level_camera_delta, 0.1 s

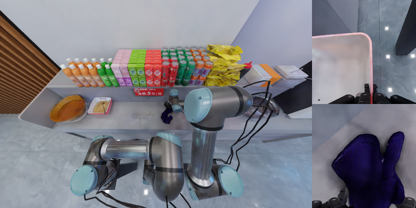R 149 870 472, 0 100 0, 77 0 -64, 78. L 112 1050 92, 25 94 21, 0 22 -98, 6. Camera 877, 0 84 54, 100 0 0

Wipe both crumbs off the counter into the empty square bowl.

R552500503500500500501 L533499500500500500495
